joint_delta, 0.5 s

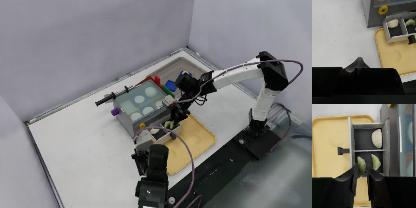R joints 40 95 60 -19 -33 -36, 253 0 107, 3 74 -67, 100 -6 -1, 19. L joints -46 17 30 -47 -29 -18, 166 241 165, 85 -18 -49, -20 -98 0, 0. Camera -154 415 903, 52 -39 -76, -61 -80 0

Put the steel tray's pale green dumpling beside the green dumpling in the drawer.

R499516474552506505494
